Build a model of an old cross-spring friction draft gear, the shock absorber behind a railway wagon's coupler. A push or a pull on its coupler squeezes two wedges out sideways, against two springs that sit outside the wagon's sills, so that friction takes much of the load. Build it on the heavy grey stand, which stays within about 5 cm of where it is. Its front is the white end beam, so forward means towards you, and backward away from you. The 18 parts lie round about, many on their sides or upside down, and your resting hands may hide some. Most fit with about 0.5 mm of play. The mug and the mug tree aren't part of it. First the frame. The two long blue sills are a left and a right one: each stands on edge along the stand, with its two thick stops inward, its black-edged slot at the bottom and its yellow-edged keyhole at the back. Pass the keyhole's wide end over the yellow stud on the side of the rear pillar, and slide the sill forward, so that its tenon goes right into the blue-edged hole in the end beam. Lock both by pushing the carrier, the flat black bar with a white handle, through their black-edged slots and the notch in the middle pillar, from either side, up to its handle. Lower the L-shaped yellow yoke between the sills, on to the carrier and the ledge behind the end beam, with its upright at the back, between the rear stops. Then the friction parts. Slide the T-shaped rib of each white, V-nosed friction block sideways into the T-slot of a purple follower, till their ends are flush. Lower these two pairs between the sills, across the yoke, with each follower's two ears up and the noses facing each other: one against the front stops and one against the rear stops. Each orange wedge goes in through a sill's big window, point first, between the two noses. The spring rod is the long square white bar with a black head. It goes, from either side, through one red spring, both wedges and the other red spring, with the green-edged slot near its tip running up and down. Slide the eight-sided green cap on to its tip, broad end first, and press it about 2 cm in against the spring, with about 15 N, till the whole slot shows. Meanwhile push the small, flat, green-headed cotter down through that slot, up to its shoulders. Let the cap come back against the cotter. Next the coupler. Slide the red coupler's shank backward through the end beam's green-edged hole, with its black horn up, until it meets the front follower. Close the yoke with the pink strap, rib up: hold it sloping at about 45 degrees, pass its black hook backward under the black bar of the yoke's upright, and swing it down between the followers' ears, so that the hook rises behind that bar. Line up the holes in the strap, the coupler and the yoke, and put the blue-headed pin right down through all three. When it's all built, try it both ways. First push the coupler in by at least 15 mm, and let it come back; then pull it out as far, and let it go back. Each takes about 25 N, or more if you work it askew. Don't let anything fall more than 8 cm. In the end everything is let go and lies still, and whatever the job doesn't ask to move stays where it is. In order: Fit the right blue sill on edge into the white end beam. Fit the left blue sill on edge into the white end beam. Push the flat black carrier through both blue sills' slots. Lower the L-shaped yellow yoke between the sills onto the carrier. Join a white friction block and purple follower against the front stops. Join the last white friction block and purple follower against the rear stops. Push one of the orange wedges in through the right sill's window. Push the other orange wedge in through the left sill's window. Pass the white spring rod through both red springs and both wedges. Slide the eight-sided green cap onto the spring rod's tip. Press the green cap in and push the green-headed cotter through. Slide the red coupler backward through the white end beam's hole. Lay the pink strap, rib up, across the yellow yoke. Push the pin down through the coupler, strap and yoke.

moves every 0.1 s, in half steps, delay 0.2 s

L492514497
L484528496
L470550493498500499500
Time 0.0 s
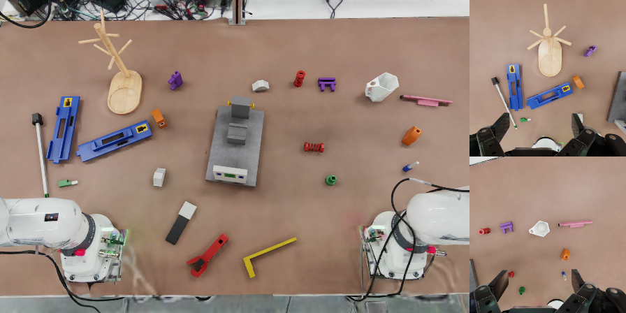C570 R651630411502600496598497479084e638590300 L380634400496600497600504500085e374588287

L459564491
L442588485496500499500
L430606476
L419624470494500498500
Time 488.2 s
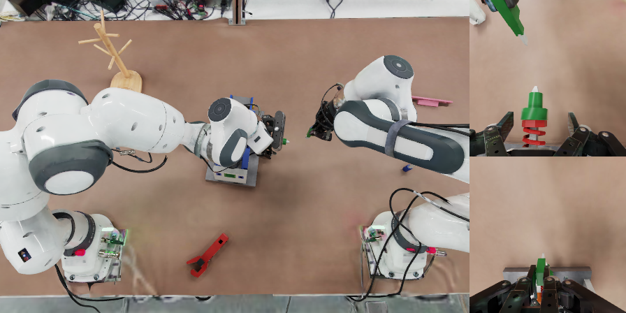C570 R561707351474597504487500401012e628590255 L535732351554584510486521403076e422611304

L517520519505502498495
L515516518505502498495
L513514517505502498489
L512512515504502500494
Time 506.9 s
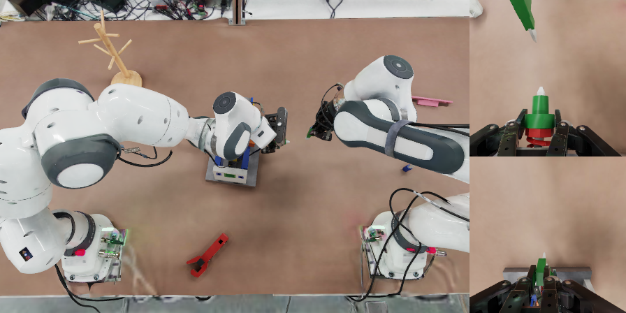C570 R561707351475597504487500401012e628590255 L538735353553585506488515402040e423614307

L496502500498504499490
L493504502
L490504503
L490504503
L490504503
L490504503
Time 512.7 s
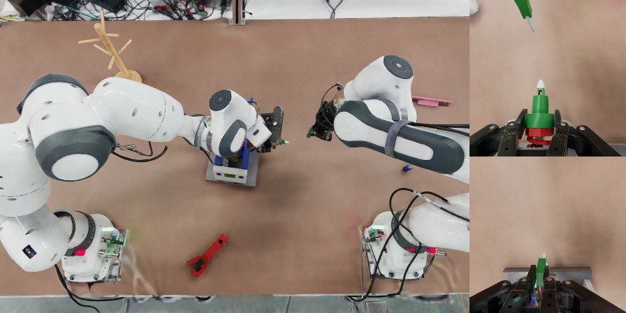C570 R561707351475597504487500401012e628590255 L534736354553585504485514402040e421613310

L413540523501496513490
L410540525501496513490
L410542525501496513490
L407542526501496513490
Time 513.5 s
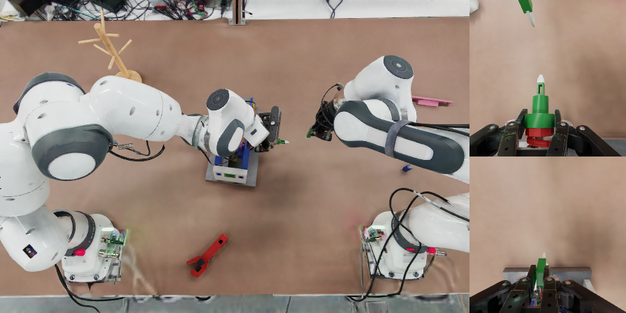C570 R561707351475597504487500401012e628590255 L532736354552585504485514402040e419613310

L402544530501494513490
L400544529503494514490
L402544530503494514490
L402544528503496514490
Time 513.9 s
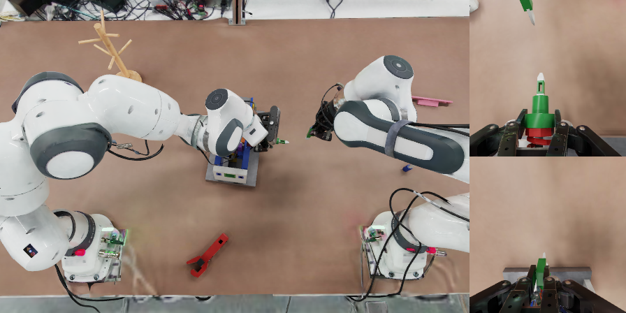C570 R561707351475597504487500401012e628590255 L531736354552585504485513402040e419612311

L404544529503496514490
L404544529501496513490
L406544529501494513490
L407544528501494513490
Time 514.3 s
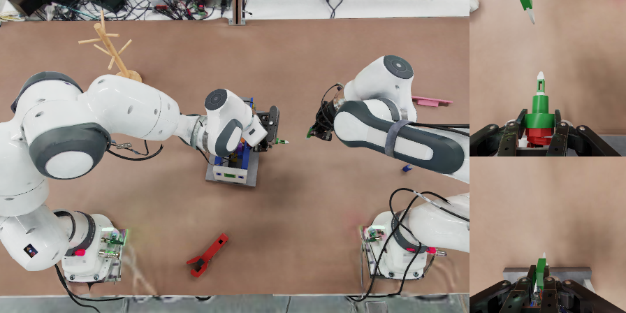C570 R561707351475597504487500401012e628590255 L531736354552585504484514402040e419612311

L407544528501494513490
L407544528501494513490
L407544528501494513490
L407544528501494513490
R485500501 L407544528503494514490
R470500502 L407544528503494514490
R447502506 L407544528503494514490
R426502509499500502490 L407544528501494513490
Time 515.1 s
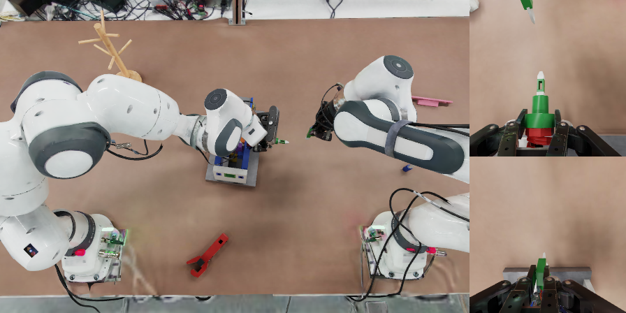C570 R560707350475597504487500401012e628589255 L531736354552585504485514402040e418612311

R409512516 L407544528501494513490
R399524520 L407544528501494513490
R411540521 L407544528501494513490
R426552522 L409544528501494513490
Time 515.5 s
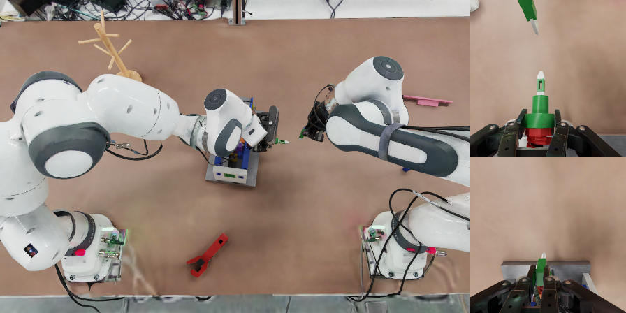C570 R553706350475597505487501401012e627589257 L531736354552585504485514402040e418612311

R446552521 L409544528501494513490
R458548521 L409544528501494513490
R469532521 L409544528501494513490
R476518519 L409544528501494513490
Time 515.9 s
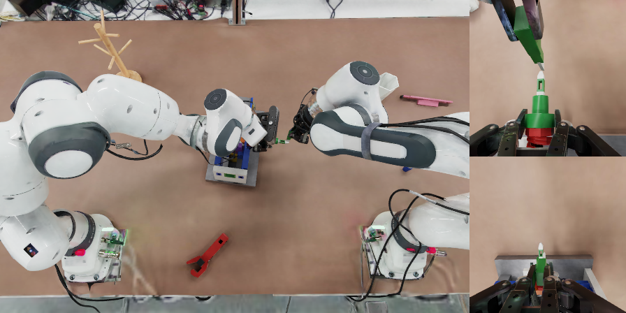C570 R544712350475597504487501401012e624588267 L531736354552585504485514402040e418612311

R481508517 L409544528501494513490
R484504515 L409544528501494513490
R486504514 L409544528501494513490
R490504511 L409544528501494513490
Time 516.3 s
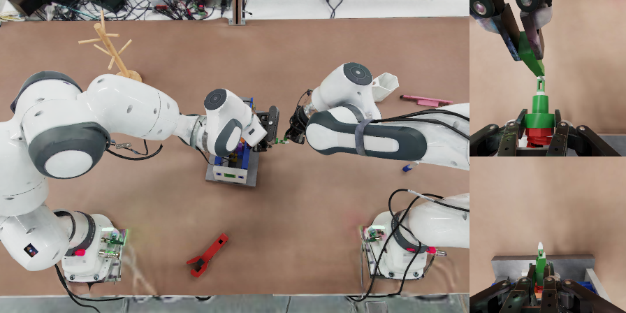C570 R542714351474597503487500401012e622588273 L531736354552585504485514402040e418612311

R493506508 L409544528501494513490
R496504505 L409544528501494513490
R497504503 L409544528501494513490
L409544528501494513490
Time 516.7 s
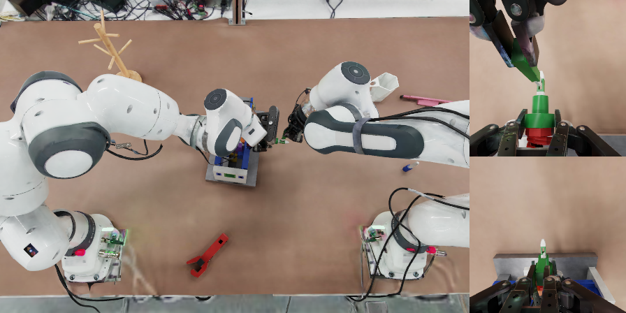C570 R541715353474596504487500401012e622588274 L531736354552585504485514402040e418612311

L409544528501494513490
L409544528501494513490
R503498497 L409544528501494513490
R503498499 L409544528501494513490
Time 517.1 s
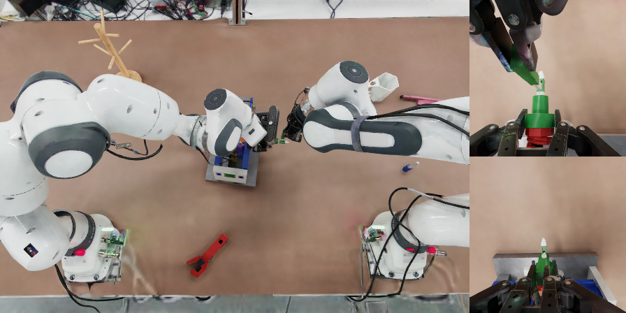C570 R540715353474596503487500401012e621588276 L531736354552585504485514402040e418612311

R503498499 L409544528501494513490
R503498499 L409544528501494513490
R503498499 L409544528501494513490
R503498499 L409544528501494513490
R503498499 L409544528501494513490
R503498499 L409544528501494513490
R503498499 L409544528501494513490
R503498499 L409544528501494513490
R503498499 L409544528501494513490
R503498499 L409544528501494513490
R503498499 L409544528501494513490
R504500500 L409544528501494513490
R507504498502502501490 L409544528501494513490
R507508498504502500490 L409544528501494513490
R509512499 L409544528501494513490
R508510496 L409544528501494513490
R506508496 L409544528501494513490
R503504497 L409544528501494513490
L409544528501494513490
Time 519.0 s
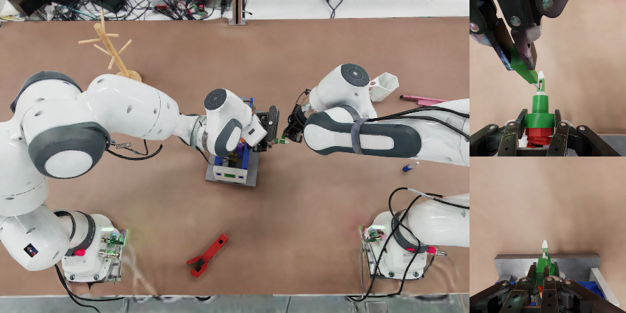C570 R541716353474596505487501401012e621588275 L531736354552585504485514402040e418612311

L409544528501494513490
L409544528501494513490
L409544528501494513490
L409544528501494513490
L409544528501494513490
L409544528501494513490
L409544528501494513490
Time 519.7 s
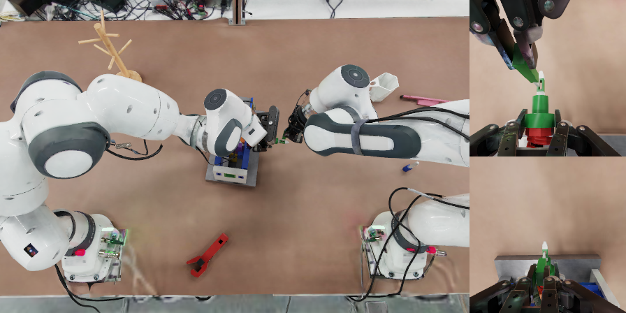C570 R542716353474596505487502401012e621588275 L531736354552585504485514402040e418612311

L409544528501494513490
L409544528501494513490
L409544528501494513490
L409544528501494513490
R500502500 L409544528501494513490
R500504500 L409544528501494513490
R500506500 L409544528501494513490
R498506499 L409544528501494513490
R498508499 L409544528501494513490
R496508500 L409544528501494513490
R496508500 L409544528501494513490
R496506500 L409544528501494513490
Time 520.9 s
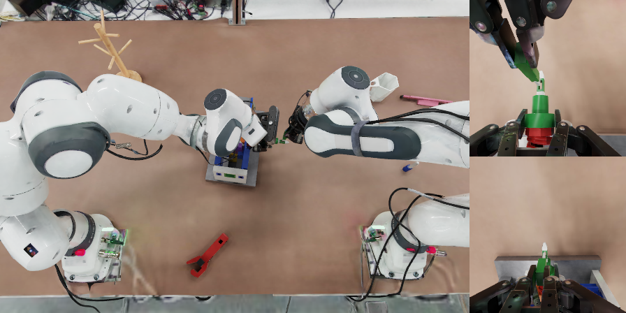C570 R542717353474596506486502401012e621588275 L531736354552585504485514402040e418612311

R496506500 L409544528501494513490
R494506500 L409544528501494513490
R494506500 L409544528501494513490
R496506500 L409544528501494513490
R496506500 L409544528501494513490
R496506500 L409544528501494513490
R497506501 L409544528501494513490
R497506501 L409544528501494513490
R497506501 L409544528501494513490
